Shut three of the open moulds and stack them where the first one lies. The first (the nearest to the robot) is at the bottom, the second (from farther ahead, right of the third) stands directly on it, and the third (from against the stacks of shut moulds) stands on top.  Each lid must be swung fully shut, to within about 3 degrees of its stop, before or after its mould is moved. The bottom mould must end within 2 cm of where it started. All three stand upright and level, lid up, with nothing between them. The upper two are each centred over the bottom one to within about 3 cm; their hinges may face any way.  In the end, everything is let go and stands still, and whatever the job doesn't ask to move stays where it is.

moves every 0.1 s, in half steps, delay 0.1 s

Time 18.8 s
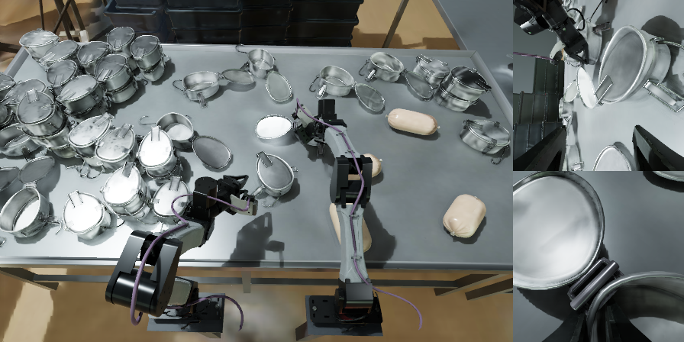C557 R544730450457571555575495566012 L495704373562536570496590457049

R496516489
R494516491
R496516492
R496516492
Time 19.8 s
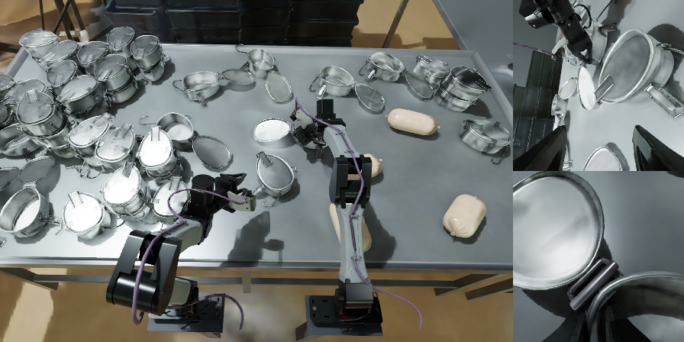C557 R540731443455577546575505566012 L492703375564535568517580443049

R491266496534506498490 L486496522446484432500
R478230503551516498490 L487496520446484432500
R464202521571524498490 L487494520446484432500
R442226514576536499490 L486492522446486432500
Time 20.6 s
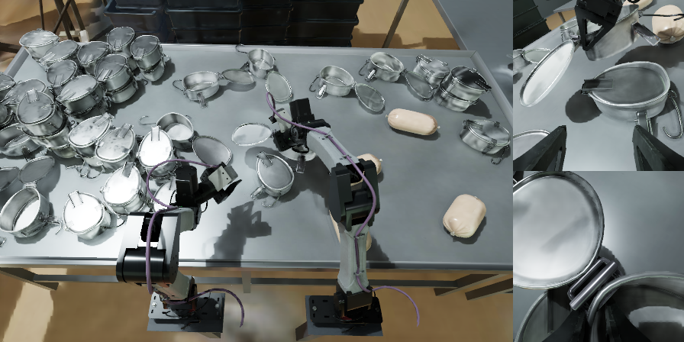C557 R515710416465581547586508550012 L485703382570529565563518424049

R432344502557558507490 L483494522445484434500
R446350522562550511490 L483496522445484434500
R455360541565542513490 L482496524445484434500
R472390564565530513490 L482496524445484434500
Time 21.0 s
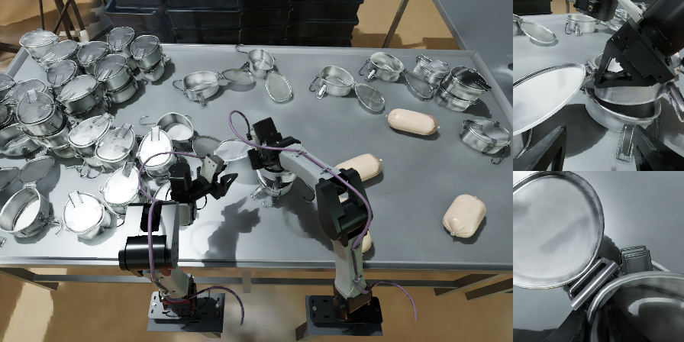C557 R500714401475584548592506538012 L481703386572525565570477432049

R486416579562522511490 L481496526445484434500
R502414591560518510490 L479496524445484434505
R505424584554514508490 L479498524445484434505
R512440571545512503490 L479498524446482435500
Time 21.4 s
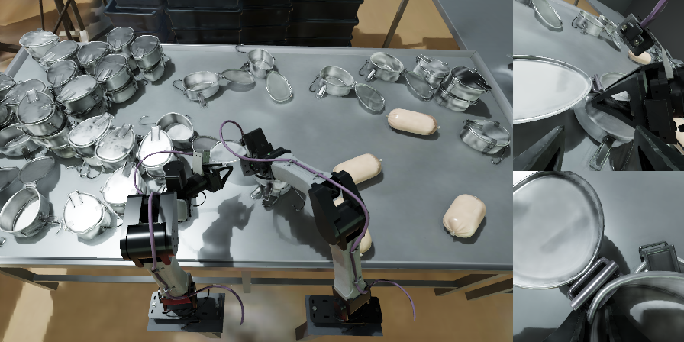C557 R497716402476579556594505533012 L477703390572520566562438451053

R515456561534510501490 L479500524446482435500
R517470550527508497490 L479498524446482435500
R519486544521508498490 L477498525446482435500
R521494536515504496490 L475500527446482435500
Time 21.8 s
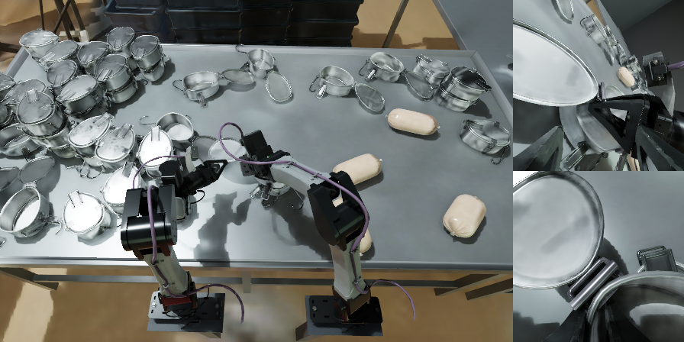C557 R497716402477578559595504532011 L473703393571516569538409482053

R523504527509500494490 L474502528445480434500
R524502525509500494490 L475504527450482440500
R523502527509500494490 L477504525453482445500
R523502527509500494490 L484508518467486463500
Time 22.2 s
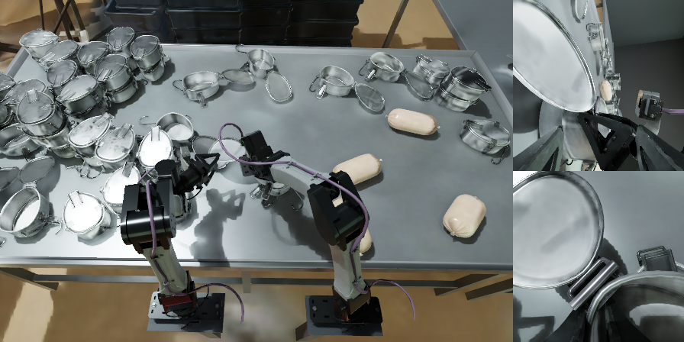C557 R497716402477578559594504533011 L469703397568514572511401508053

R523502527509500494490 L489514512477488478500
R523502527509500494490 L494516508487492490500
R523502527509500494490 L494516508492494497500
R523502527508502496490 L495516506496494499500
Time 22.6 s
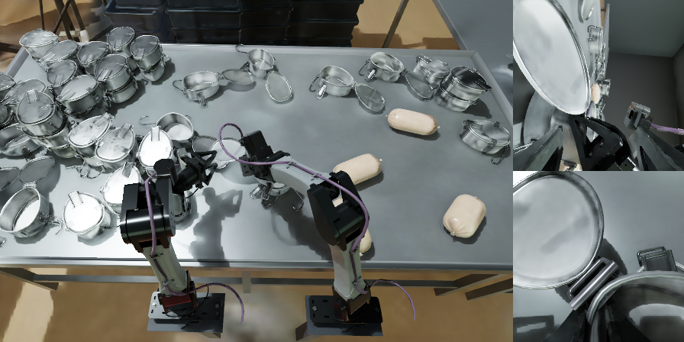C557 R497716403477577559594503534011 L468703397568514572504401515053

R524502525508502496490 L495516506497494500500
R524502525508504496490 L495514506
R522502524508504496490 L495514506
R522502524508504496490 L496514505
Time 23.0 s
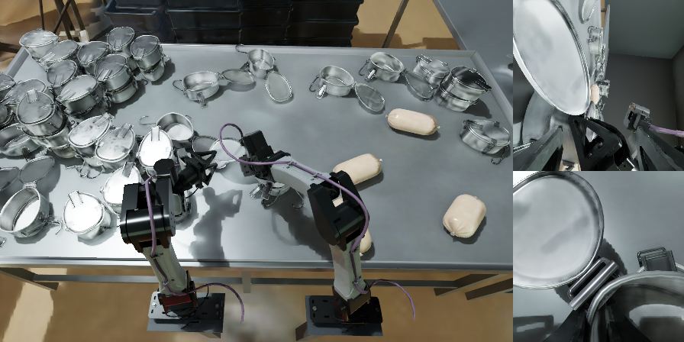C557 R497716403476577559594503534011 L468703397567514573504401515053

R522502524508504496490 L496516505
R522502524508504496490 L496514505
R522502524508504496490 L496514505
R522502524508504496490 L496514505
R522502524508504496490 L496514505
R522502524508504496490 L496514505
R524502525508504496490 L498514503
R522502524508504496490 L499510502
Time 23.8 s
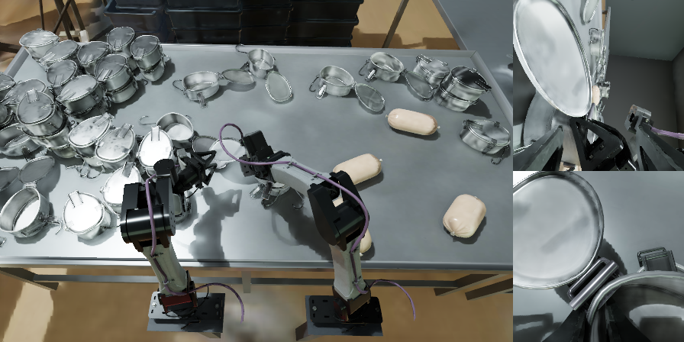C557 R497716403476577559594503534011 L468704398566515574504401517053

R522502524508504496490 L502504501
R522502524508504496490
R522502524508504496490
R522502524508504496490
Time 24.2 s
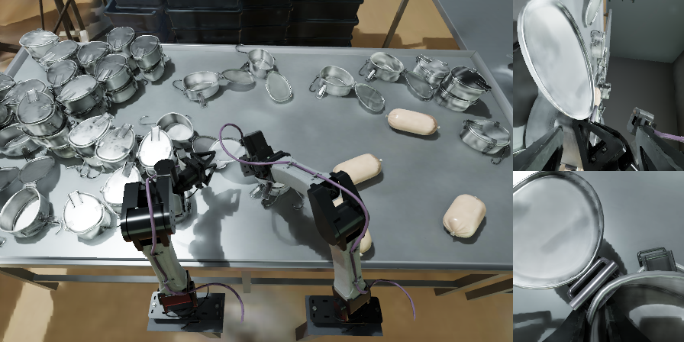C557 R497716403476577559594503534011 L467704398566515574504401517053

R519458539520510497490
R516412552532514501490
R513412552532514501490
R511410553532512501490
R515442546526512499490
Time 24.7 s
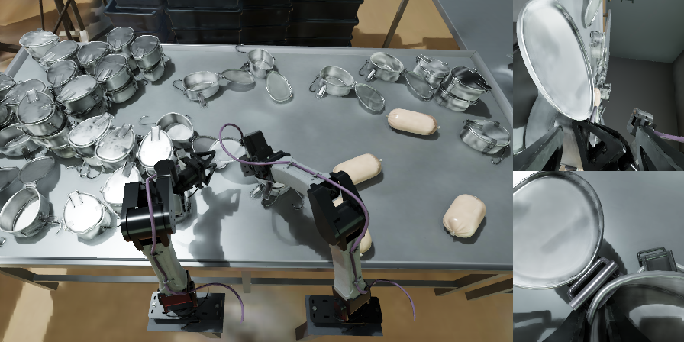C557 R497716403476577559594503534011 L467704398565515574504401516053

R517474540521512496490
R518490533516508495490
R520504527510504493490
R520504527510504493531
R520502527510506493531
R521498528513506492524
R517476535516506495500
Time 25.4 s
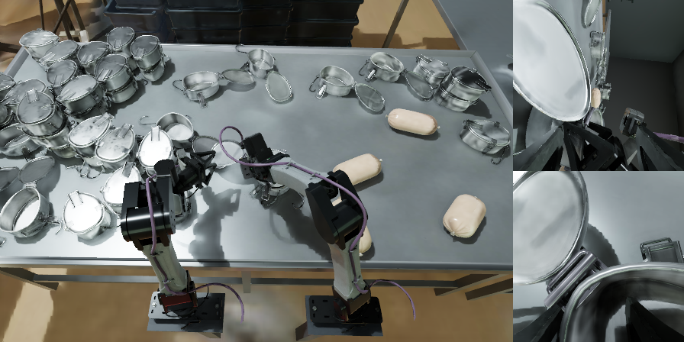C557 R497720401476579556594504535041 L467704398565515574504401516053

R518476536518506493500
R518474536518506493500
R529466521516506492500
R541456505512506491500
R548430486510506490500
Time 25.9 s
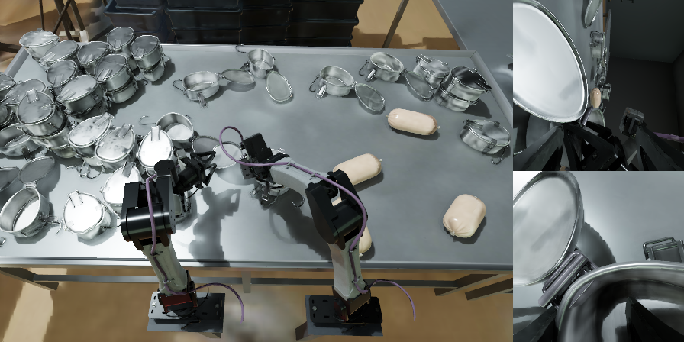C557 R498720400476580555594504535041 L467705398565515574504401516053

R557404470508506489500
R546362475513508492511
R532326484520508497511
R515336506526506502509
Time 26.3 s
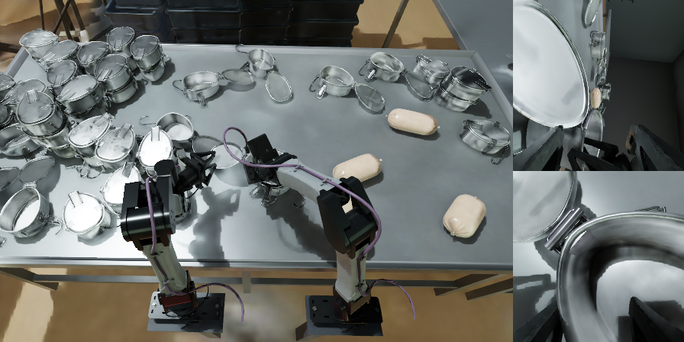C557 R503709391479584550594503534053 L467705398565515574504401516053

R505358526531506505500
R503398532529506504500
R503422532526506502500
R501426536527504500500
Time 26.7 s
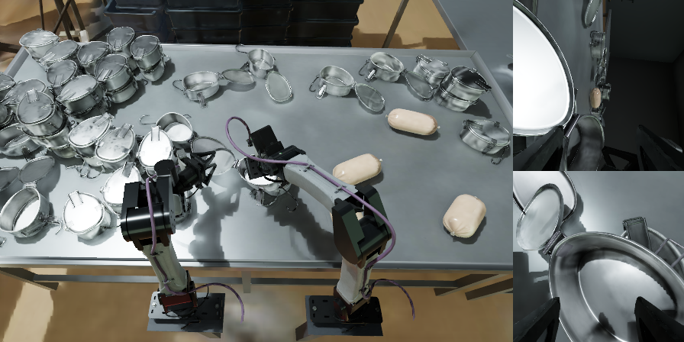C557 R504703390478583551594504534055 L467705398565515574504401516053

R500424537529504501500
R500422540530504503500
R499420542530506503500
R499420542530506503500
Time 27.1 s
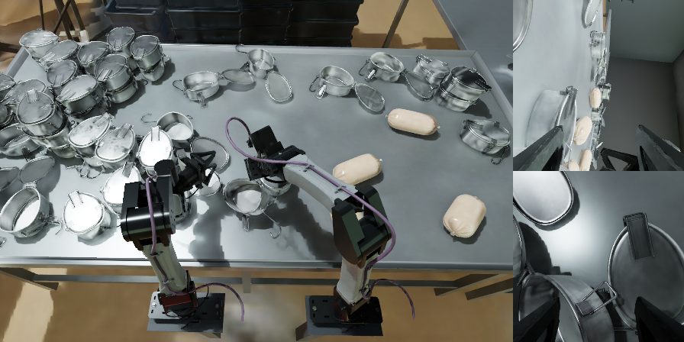C557 R504704389479584550594504534055 L467705398565515574504401516053

R499420542530506503500
R499420542532504504500
R499420544532504504500
R500424540530504503500
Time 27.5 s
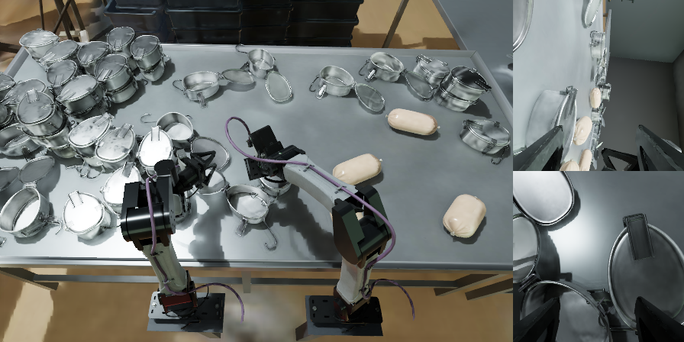C557 R504702390478583551594504534055 L467705398565515574504401516053

R501430538529504501500
R503432537527504500500
R503432537526504502500
R503434537526504502500
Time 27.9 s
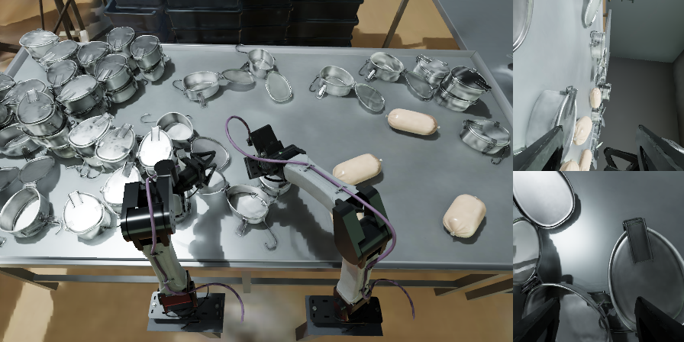C557 R503702390478583552594504534055 L467705398565515574504401516053

R502436534526504502500
R505440534524504501500
R503440532524504501500
R503438532526504502500
R503440532524504501500
R505440534524504501500
R503440532524504501500
R505440534524504501500
R505440534524504501500
R503440532524504501500
R503440532526504502500
R500500500500500500500
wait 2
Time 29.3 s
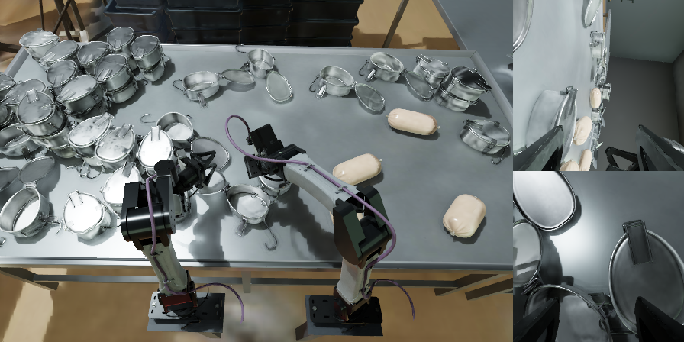C557 R503702389477583550594505534055 L467705398565515574504401516053

R503494510
R502490514508502499500
R502490514508502499500
R493508490504504491500 L489478492497506500500
R483526465500506483500 L479456482496510499500
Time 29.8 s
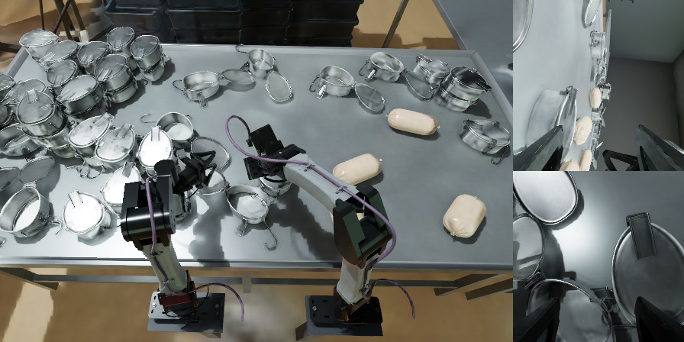C557 R502703387477585548594505534055 L467705397566516573504402518053

R450540433497504478500 L463424473496510499500
R431544419497502473500 L451390471501508498500
R426540422501502476500 L459398482506504502500
R431530432502502477500 L470426493504500501500
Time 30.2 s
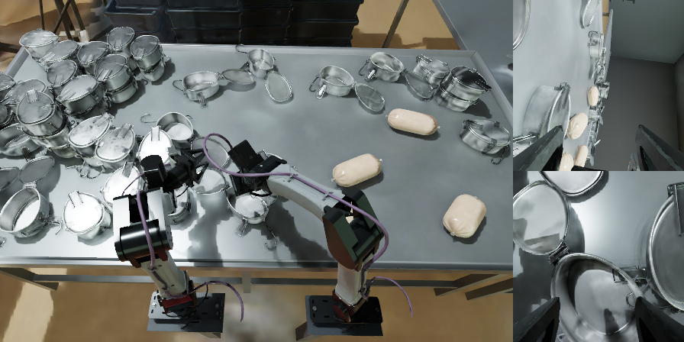C557 R488712370484590540591498540055 L459692395565515574504401516053

R446506465508502489500 L488464496
R454486491512500497500 L495480496
R478480513514502501500 L497478498
R491480526514504501500 L498472499507504500500
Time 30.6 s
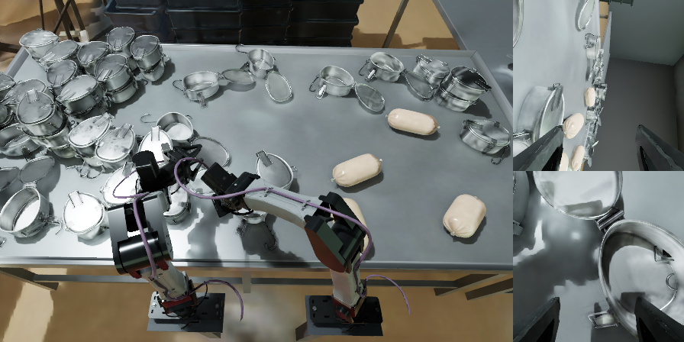C557 R480714362485591539590497544055 L458692394565517574503402520053

R500482530513504500500 L498470499509504502500
R500482530513504500500 L498470499509504502500
R500482530513504500500 L497470500509502502500
R500482530513504500500 L497470500509502502500
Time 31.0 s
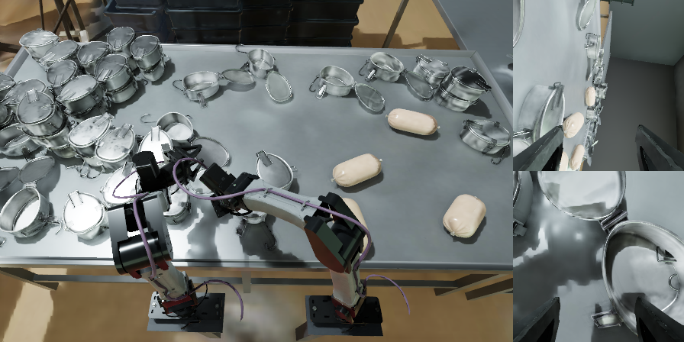C557 R480714362485591539590497544055 L458692394565517574503402520053

R500482530513504500500 L497470500509502502500
R500482530513504500500 L497470500509502502500
R501484526513504500500 L497470500509502502500
R502490521510502500500 L497470500509502502500
R502496514506502499500 L499474502507502500500
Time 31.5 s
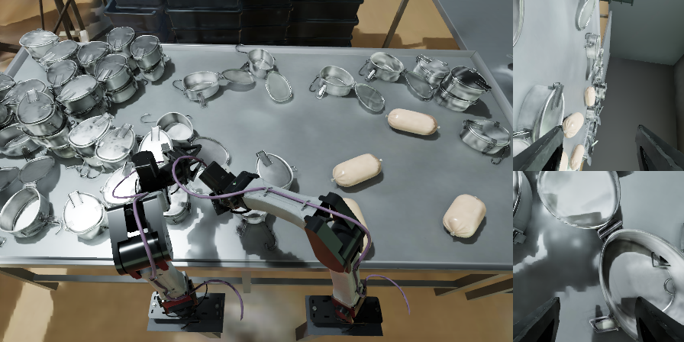C557 R480712365485589542591495542055 L458690394566516574504402518053

R500496510 L500482500
R501498508 L500494500
R500498507
R501498506
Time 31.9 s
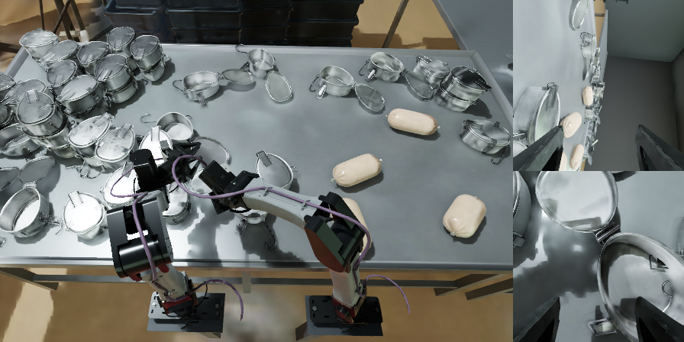C557 R480712365485589543591495542055 L458688394566515574504401516053

R501498506
R501498506
R501498506
R501498506
R501498506
R501498506
R499498504
hold
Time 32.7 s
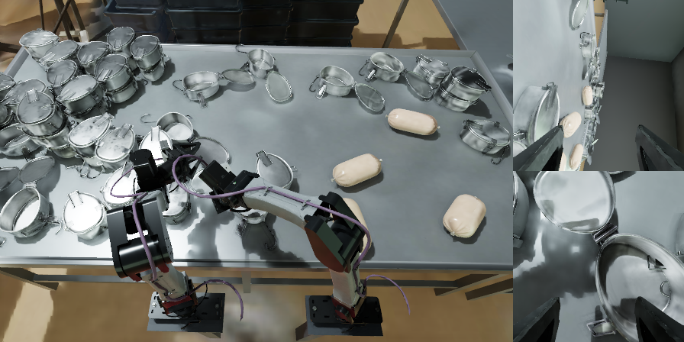C557 R481712366486589544591494541055 L458688394566515574504401516053

hold
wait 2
R495520504
R493540510497498500500
R492562517
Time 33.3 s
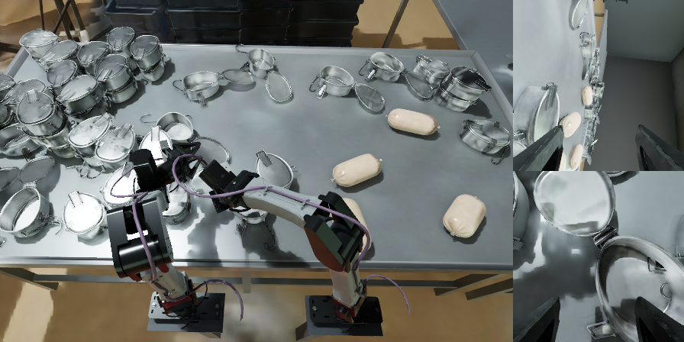C557 R480713367485589544591495541055 L458688394566515574504401516053

R496578522494500498500
R496578519
R495578516494496498500
R489566514496494502500
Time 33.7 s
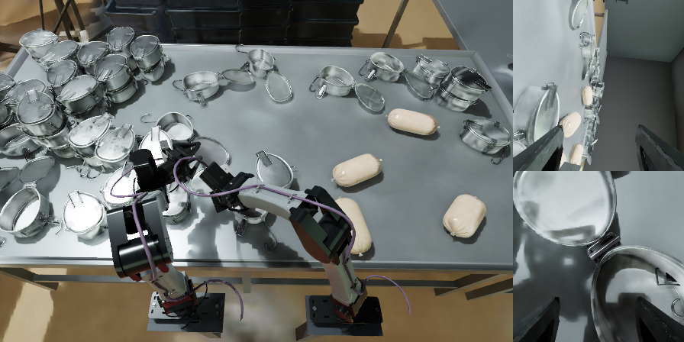C557 R479725372488589543591493540055 L458688394566515574504401516053

R485560516496494505500
R482550517496494505493
R481542518498496506493
R490528510498498503491
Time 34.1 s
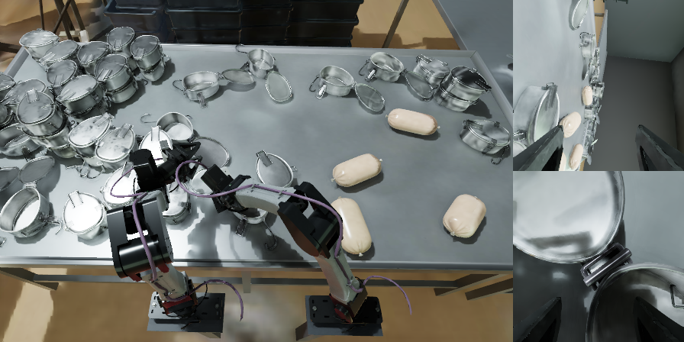C557 R478734376488590543591492541048 L458688394566515574504401516053

R500516503497502500495
R502506497497502500460
R501504496497502500460
R502504494497500500475
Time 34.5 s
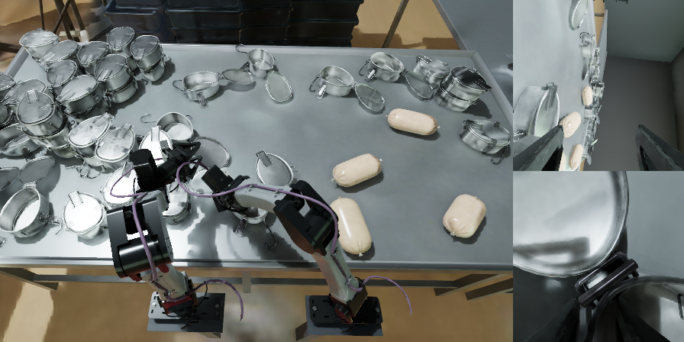C557 R478735376488589543592493539009 L458688394566515574504401516053

R502504494498500499492
R502504494498500499492
R502504494498500499492
R502504494
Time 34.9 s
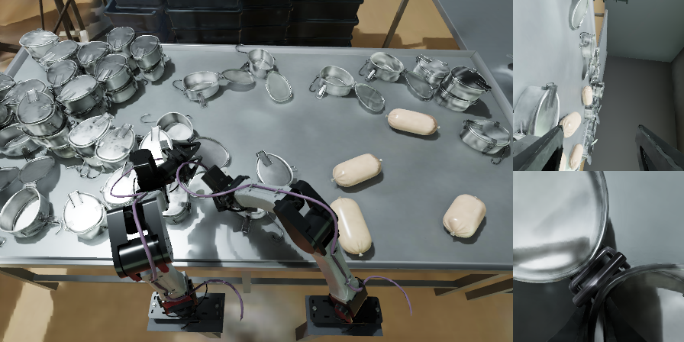C557 R478735377488589543591493540008 L458688394566515574504401516053

R502504494
R502504494
R502504494
R504504495
R502504494
R502504494
R502504494
R504504495
R504504495
R504504495
R504504495
R504504495
R502504494
R516490492503514500493
R530478490506526499493
R548450493510536500493
R562422497514542495493
R548372503514530501493
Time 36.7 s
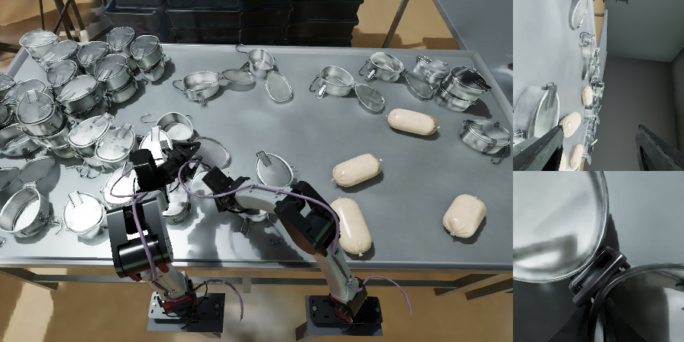C557 R484734374496590543596491527008 L458688394566515574504401516053

R518322513517516510493
R496292519518504519493
R479274524521496526493
R491308553519490524493
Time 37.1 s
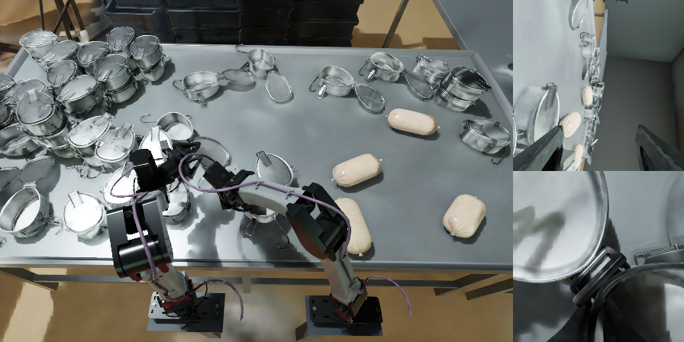C557 R485718374496590544597492524008 L458688394566515574504401516053

R514356575514484515493
R540402600513484510493
R551424613512484507493
R545438613514484505493
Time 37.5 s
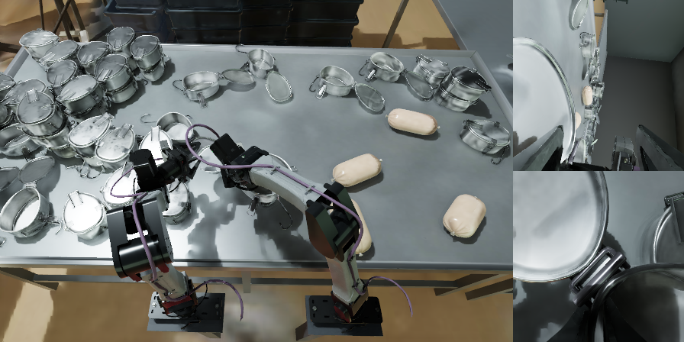C557 R493705388491589545596496527008 L458688394566515574504401516053

R535444611514482508493
R514456605520482513493
R500468600527484517493
R486480579528488516493
